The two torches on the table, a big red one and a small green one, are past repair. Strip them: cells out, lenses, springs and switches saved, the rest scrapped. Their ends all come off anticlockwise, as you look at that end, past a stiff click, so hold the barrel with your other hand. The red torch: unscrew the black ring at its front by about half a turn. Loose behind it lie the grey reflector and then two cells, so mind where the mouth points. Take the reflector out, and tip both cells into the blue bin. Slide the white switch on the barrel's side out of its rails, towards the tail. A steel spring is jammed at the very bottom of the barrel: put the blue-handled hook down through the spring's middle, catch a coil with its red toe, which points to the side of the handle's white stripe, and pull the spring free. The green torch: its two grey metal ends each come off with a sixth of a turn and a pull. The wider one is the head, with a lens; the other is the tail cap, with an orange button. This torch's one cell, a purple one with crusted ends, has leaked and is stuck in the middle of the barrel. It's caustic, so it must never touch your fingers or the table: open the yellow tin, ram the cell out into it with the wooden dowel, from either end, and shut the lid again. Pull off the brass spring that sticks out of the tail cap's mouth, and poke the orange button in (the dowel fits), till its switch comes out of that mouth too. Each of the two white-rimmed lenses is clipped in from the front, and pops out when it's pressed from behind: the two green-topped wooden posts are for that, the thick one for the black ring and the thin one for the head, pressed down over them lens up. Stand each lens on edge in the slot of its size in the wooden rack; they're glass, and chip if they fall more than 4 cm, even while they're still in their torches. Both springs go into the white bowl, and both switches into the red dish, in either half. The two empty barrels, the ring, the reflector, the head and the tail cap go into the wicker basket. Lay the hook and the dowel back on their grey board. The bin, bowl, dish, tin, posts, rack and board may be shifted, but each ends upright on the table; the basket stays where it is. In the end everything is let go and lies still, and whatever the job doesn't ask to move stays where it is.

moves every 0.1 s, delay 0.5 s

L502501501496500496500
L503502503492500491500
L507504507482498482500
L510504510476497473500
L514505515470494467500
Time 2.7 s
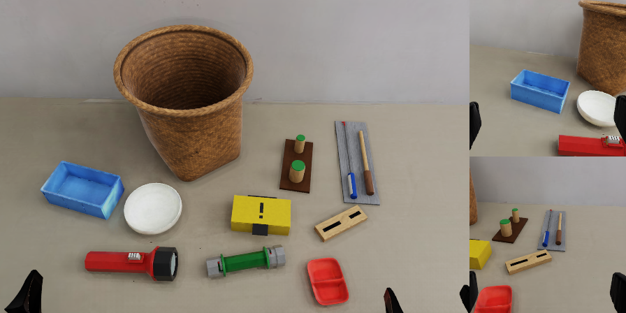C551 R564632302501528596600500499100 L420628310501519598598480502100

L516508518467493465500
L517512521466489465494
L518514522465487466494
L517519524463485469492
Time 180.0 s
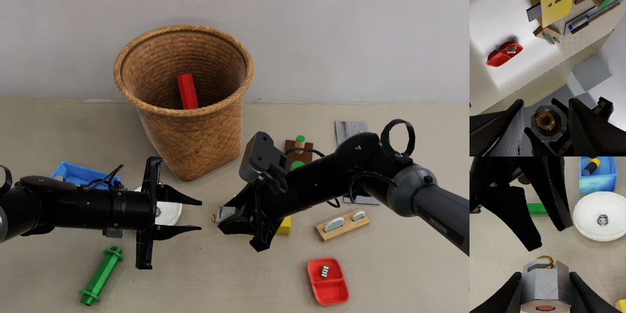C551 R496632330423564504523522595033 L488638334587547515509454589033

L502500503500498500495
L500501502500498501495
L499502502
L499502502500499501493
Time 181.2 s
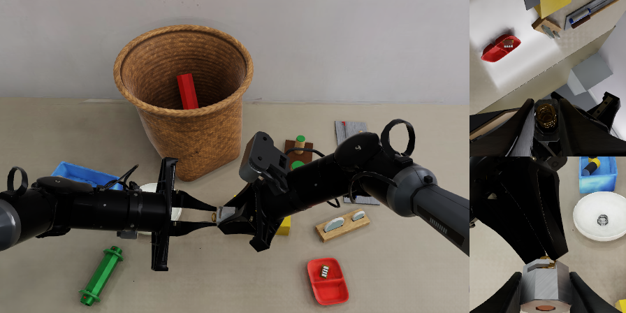C551 R496633330423564504523522595033 L494637333587547516509454589016

L500500500500500500504
L495501501
L491501501
L486503501
L481504502
L476506502501502502500
L474508500502504503500
L477514498507511510500
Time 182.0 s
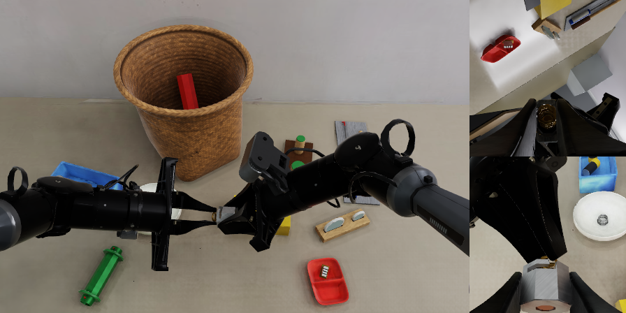C551 R496633330423564504523522595033 L494637333587547516508455589014

L480519497512517515500
L483525500518524523500
L484528502521528528500
L483531506523531531500
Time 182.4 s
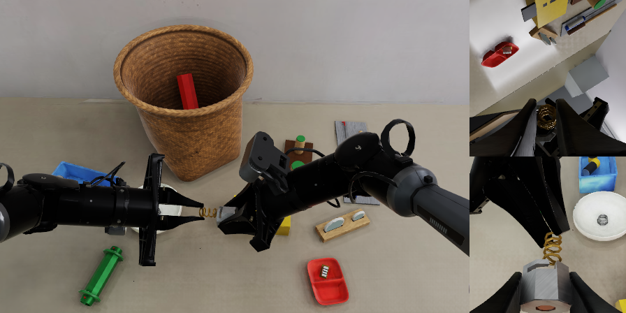C551 R496633330423564504523522595033 L488637336586548517508454588014

L481533510524532532500
L479533516524533533500
L477533520524533533500
L476529525523534532500
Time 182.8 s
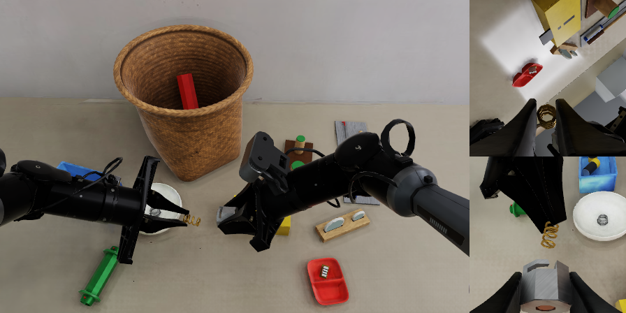C551 R496633330423564504523522595033 L481643336579560509532446578014

L475525528523534531500
L474519533523535530500
L473514535524536530500
L476512535521534527500
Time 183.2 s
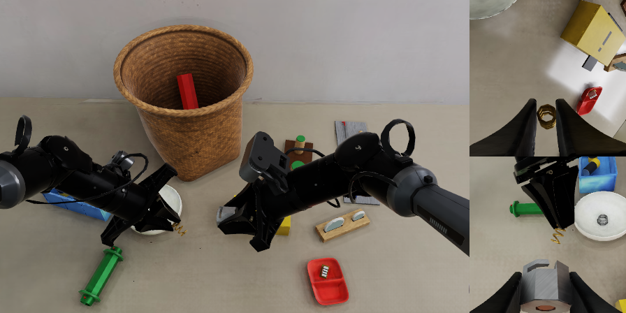C551 R496633330423564504523522595033 L474653340557582503573447543014

L478511533519531525500
L485518525513522518500
L490524517509515511500
L496527510505508505500
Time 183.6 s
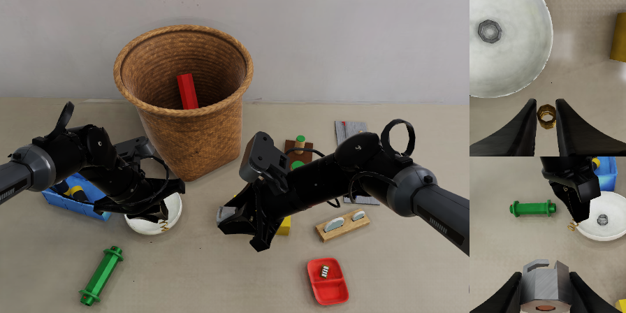C551 R496633330423564504523522595033 L466661350530595509596470499014

L498528505503504503500
L499520501501502502500
L499512499
L499505499
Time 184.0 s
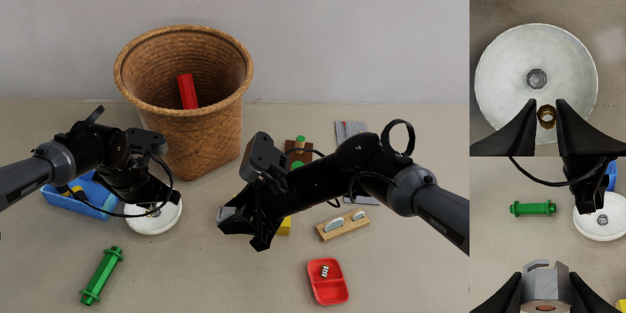C551 R496633330423564504523522595033 L460665359511597521594496466014

L499503499
L499503499
L499503499
L499503499
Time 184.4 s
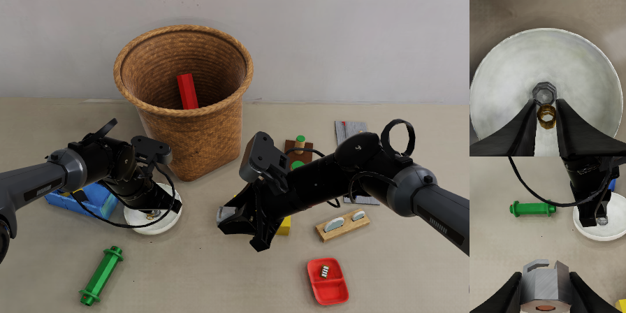C551 R496633330423564504523522595033 L460672361510597523592500462014

L500502499
hold
hold
hold
hold
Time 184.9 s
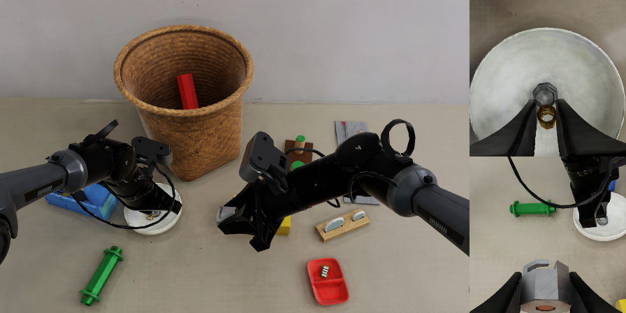C551 R496633330423564504523522595033 L459673361509597523592500461014

R498505501502502494490 L500500500500500500514
R496510501504503489490 L500501500500500500512
R491522505509508479490 L499489499500500500507
R488530508514512471490 L499478499
R482535512519518472490 L499468499
R477535516523521477490 L500459501
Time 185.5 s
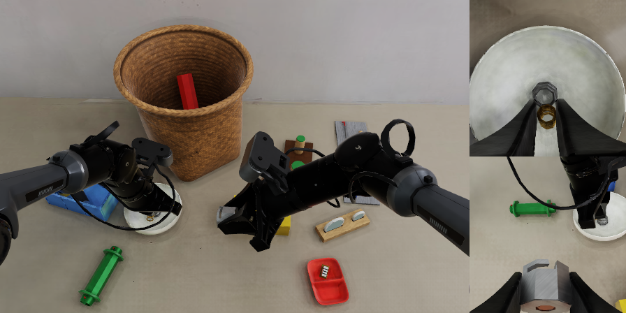C551 R496633330424564504523521595033 L459673361509597523592501461016

R465535509523519492490 L501468502
R455538499520514504490 L500480502
R450538496518511516490 L500489501
R448533498516510525490 L500491501
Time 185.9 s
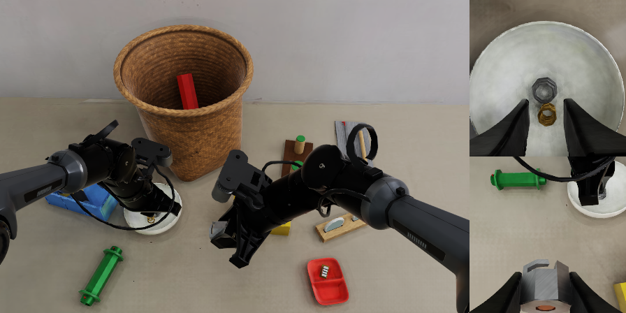C551 R493641328438578509530513594033 L459673360509597522592500461025

R450522504513508532490 L500491502
R451511506509505536490 L500491502
R461507506505502531490 L500492502
R471508503503499523490 L500494502
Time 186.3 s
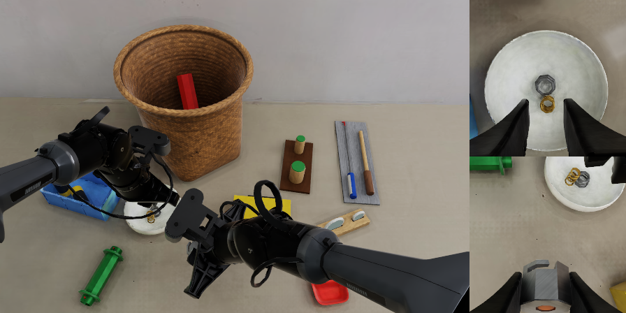C551 R482657328458583538548485586033 L459665361509597522592501461025

R483511501503498514490 L500497501
R488514500503498508490
R491506500503498506490
R492498499502498505490
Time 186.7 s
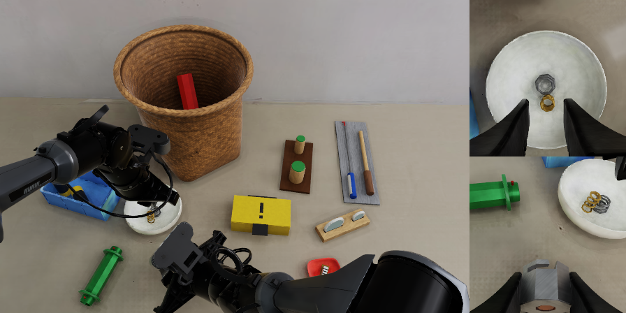C551 R468669329443564552561490579033 L459663361509597522592501461025

R494498498501499503490
R494498498
R494498498
R495498498
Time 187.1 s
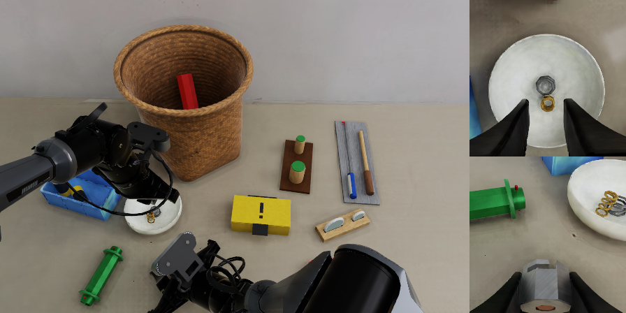C551 R464675330436555553562497578033 L459662361509597523592501461025

R496498499
R496498500
R497498500
R498499500
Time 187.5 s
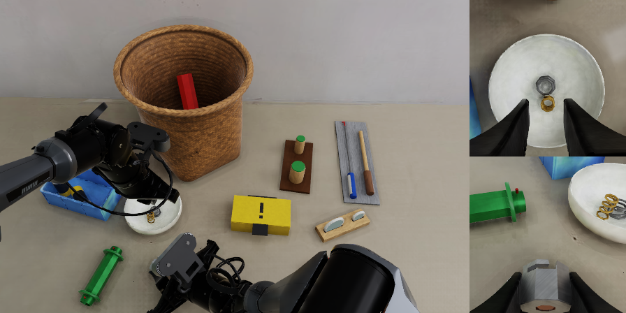C551 R464675330435554554562497578033 L459662361509597523592501461025

hold
hold
hold
R499499500500499500519
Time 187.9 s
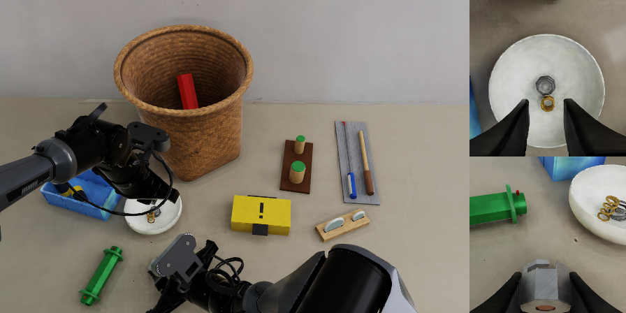C551 R463675330434553554562498578033 L459662361509597523592501461025

R499499500500500500519
R500490500500500500515
R501481501
R509464507501501498500
R518451512501503497500
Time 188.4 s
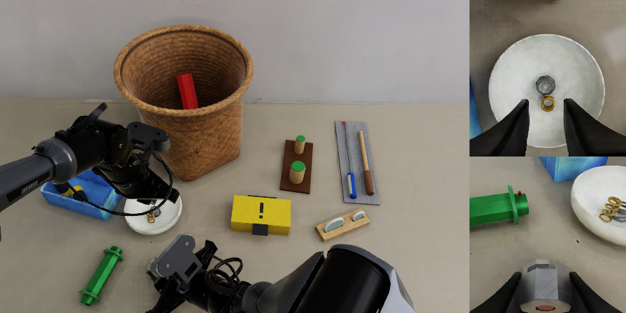C551 R463675330434552554562498579034 L459662361509597523592501461025

R535453524500507494500 L501499497501505502500
R549461534499510492500 L503497494501511504500
R561476543496514490500 L505499486501523509500
R567486546493517489500 L508502478501534513500
